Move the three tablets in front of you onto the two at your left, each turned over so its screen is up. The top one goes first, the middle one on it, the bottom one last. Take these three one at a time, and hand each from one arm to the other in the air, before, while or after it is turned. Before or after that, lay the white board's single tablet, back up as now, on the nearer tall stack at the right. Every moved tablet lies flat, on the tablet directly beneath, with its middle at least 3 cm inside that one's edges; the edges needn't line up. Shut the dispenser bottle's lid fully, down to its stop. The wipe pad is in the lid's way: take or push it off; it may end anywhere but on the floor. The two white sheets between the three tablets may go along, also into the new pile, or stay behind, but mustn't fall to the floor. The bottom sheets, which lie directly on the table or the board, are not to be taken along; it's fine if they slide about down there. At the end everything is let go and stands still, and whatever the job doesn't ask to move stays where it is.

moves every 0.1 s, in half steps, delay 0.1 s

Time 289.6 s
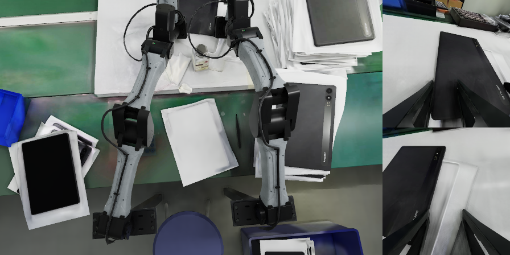C579 R530680386490569572599509504059 L487679390523551583597478487043

R551500507500510491500 L471480516509492500500
R551500507499510493500 L471480516509492500500
R548500505499508493500 L471480516509492500500
R541500505499508493500 L471480516509492500500
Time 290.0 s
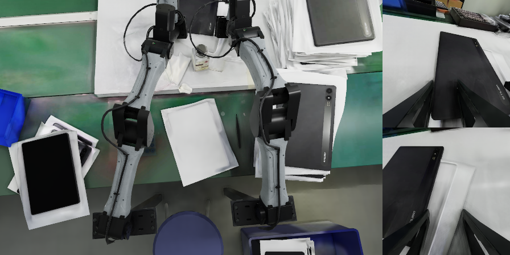C579 R532681386491569572600509504059 L487679390523551583597478487043

R535500504501506494500 L477480514509492500500
R535500504501506494500 L479480513509494500500
R535500504501506494500 L482480512506494501500
R533500504501506494500 L483480508504496500500
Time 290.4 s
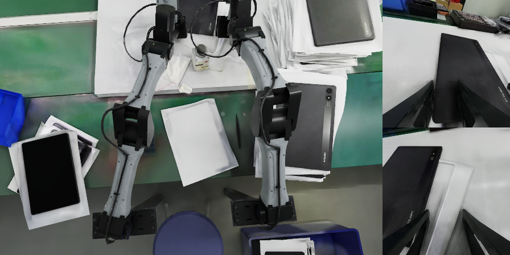C579 R532681386491569572600509503059 L487679391521549584597479488043

R533500504501508494500 L483480508
R533500504501508494500 L485480509
R535500504501508494500 L485480509504496500500
R533500504501508494500 L485480509504496500500
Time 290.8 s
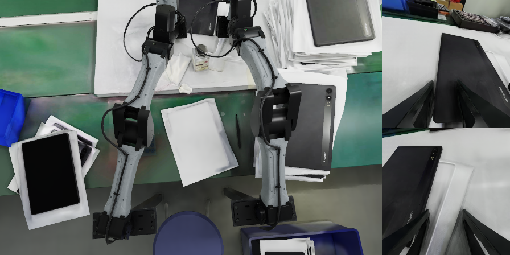C579 R532681386491569572600509503059 L487679391521550584597479488043

R535500504501508494500 L485480509504496500500
R533500504501508494500 L485480509505496498500
R533500504501506494500 L485480509505498498500
R533500504501508494500 L487480510505498498500
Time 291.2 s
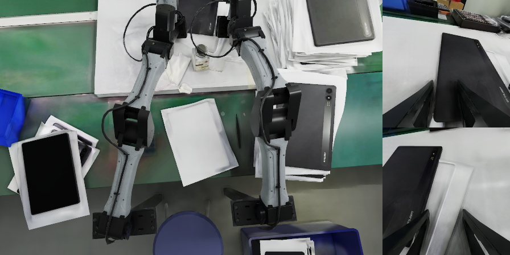C579 R532681386492569572600509503059 L486679391521550584597479489043

R535500504501508494500 L487480510507498499500
R535500504501508494500 L487480510507498499500
R526516500497508492500 L494498504503496499500
R518530495492508492500 L498516499500494500500
R508546491489508491500 L505532493496492500500
R508560486484508491500 L510548487490492502500
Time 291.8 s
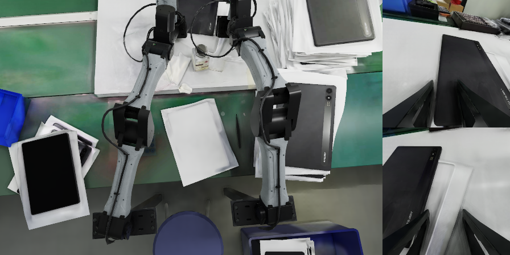C579 R533681387493569572600508503059 L486679392519547586597479489043

R495558482485506494500 L520548480487496501500
R483554479485502495500 L533546475485504500500
R488554477484500497500 L530546476483504499500
R484554478483500499500 L538546473481508498500
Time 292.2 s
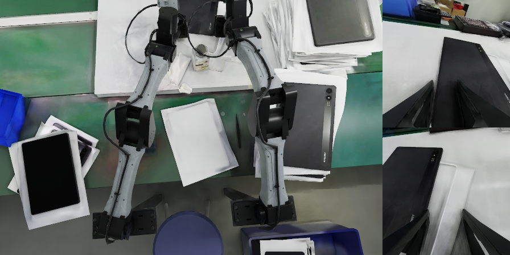C579 R531681388495568573600506502059 L487679393516545588598480492043

R482552477484498502500 L546546470481512498500
R475552478484496502500 L550546469482512497500
R475552478484496502500 L546546470482512497500
R471550477486494503500 L550544469482514497500
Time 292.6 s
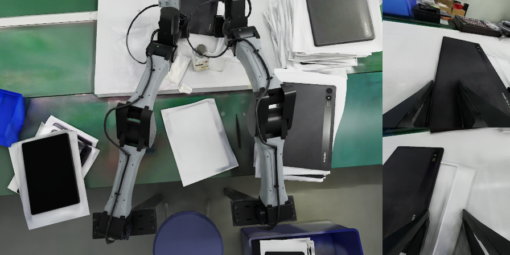C579 R530681388495568573600505502059 L488679392516545588598480492043

R464550478486494503500 L557546468482516497500
R459550478485492504500 L563546466482516497500
R453548478485492504500 L567544466482518497500
R449548476487490505500 L572544464483518495500
R451548477487490505500 L572544464483518495500
